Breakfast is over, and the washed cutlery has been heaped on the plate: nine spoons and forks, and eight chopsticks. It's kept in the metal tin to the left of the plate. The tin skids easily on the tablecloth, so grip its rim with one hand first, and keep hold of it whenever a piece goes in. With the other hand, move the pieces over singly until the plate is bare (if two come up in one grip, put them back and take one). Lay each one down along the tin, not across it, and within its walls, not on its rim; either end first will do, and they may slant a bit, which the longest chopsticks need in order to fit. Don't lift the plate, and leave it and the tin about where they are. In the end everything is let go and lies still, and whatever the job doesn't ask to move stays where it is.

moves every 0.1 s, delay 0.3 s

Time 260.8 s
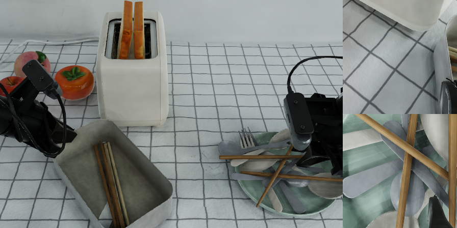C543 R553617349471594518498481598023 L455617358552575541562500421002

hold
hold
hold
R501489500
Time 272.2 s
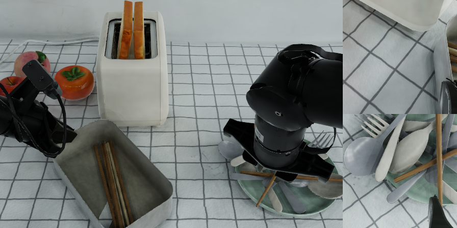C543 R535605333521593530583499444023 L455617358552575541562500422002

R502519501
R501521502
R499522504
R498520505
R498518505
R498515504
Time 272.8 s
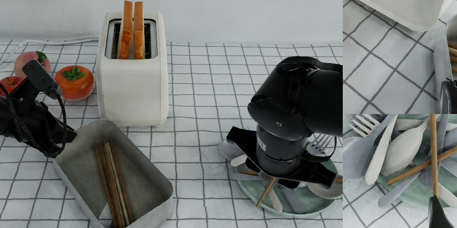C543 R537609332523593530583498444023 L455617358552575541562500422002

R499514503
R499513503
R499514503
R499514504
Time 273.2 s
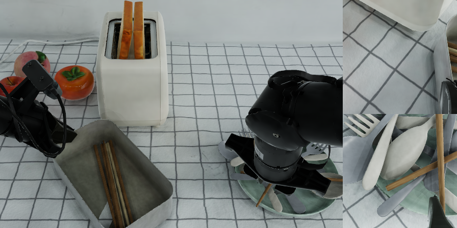C543 R537613333523593530583498444023 L455617358552575541562500422002

R499511503
R499508502
R498506502
R498506501
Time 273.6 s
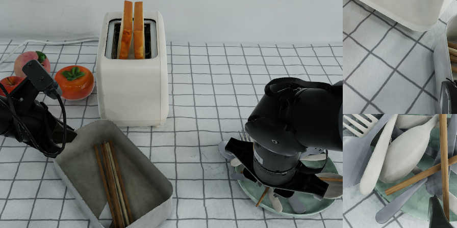C543 R537616334523593530583498444023 L455617358552575541562500422002

R498506501
R498505501
R498505501
R498505501
R498505501
R498505501
R498504501
R499503501
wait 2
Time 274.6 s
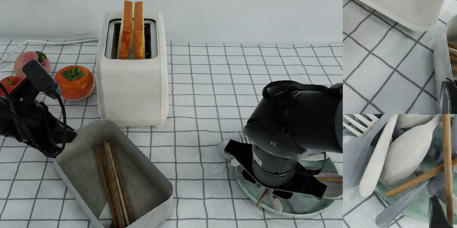C543 R537617334522593530583498444023 L455617358552575541562500422002

hold
R500500500500500500477
R500500500499500500477
R500500500500500500490
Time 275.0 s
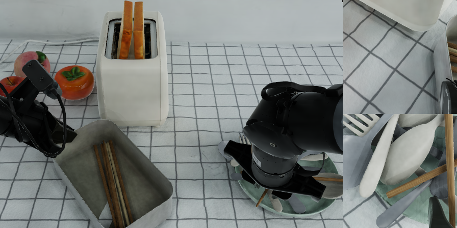C543 R537617334522593530583498444023 L455617358552575541562500422002

hold
hold
hold
R500489500
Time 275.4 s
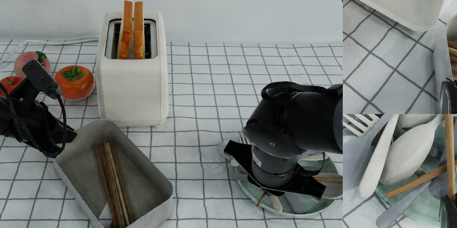C543 R537617334522593530583498444004 L455617358552575541562500422002

R501478500
R502462502500498500497
R503449504500496500497
R503456505501480500496
R503468504501464499497
R502479505502452499497
R500484507503448499497
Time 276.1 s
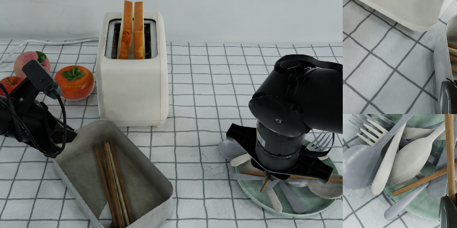C543 R538606336520593532586499449004 L455617358552575541562500422002

R499484509503447500497
R499483509504446500496
R498487506503463500497
R497490503503480501497
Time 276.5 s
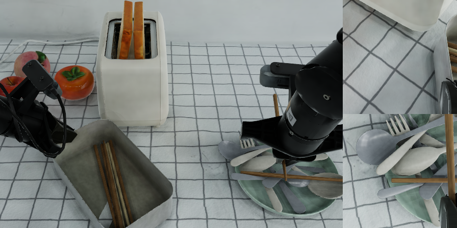C543 R540601338502593538600497501004 L455617358552575541562500422002

R496493501502493502496
R496493501502497502497
R496493501502499502496
R497493501502500502497
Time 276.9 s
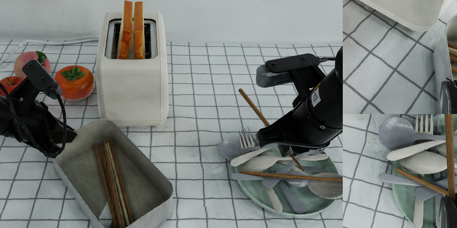C543 R540600339491593537595497532004 L455617358552575541562500422002

R497493502502500502497
R497493501502500502497
R497493501502500502497
R497493501502500502497
R496493501502500502497
R496493501502500502497
R497494501
R497495501
R497495501
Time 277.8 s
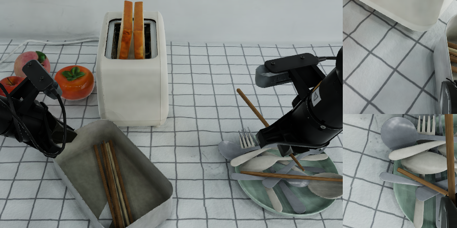C543 R540599339490592537594497533004 L455617358552575541562500422002

R497495501
R497495501
R497496501
R498497501
R498498501
R499498500
R499498501
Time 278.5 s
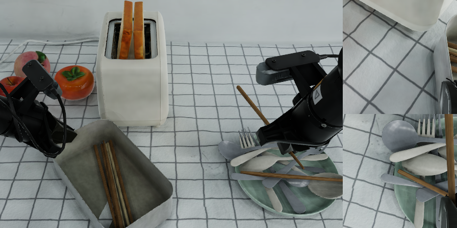C543 R540599339489592538595498532004 L455617358552575541562500422002

R499498501
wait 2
R486500496500500501497
R472501491500500502497
R450503484499500503497
R434504479499500504497
R424507478498500504497
R420510478498501503497
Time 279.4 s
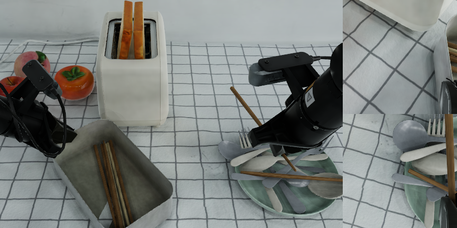C543 R532598337487592538595500532004 L455617358552575541562500422002

R419512481498501503497
R419513483497501502497
R424515488497501501497
R429515492497501500497
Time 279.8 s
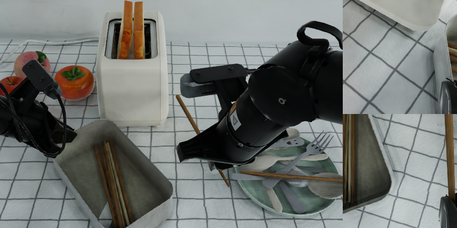C543 R505599330481591537594506533004 L455617358552575541562500422002

R448519495
R466522497498501498497
R485528498
R496532499
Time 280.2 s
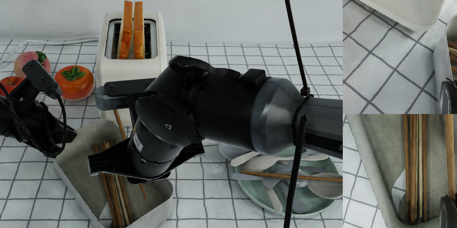C543 R480603327477591535594511532004 L455617358552575541562500422002

R500534500
R500536500
R500536500
R500535500
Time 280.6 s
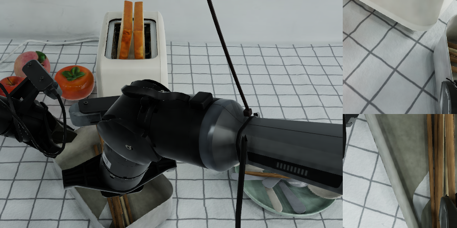C543 R476611327479591534594510532004 L455617358552575541562500422002

R501525500
R501515499
R501508499
R502506499
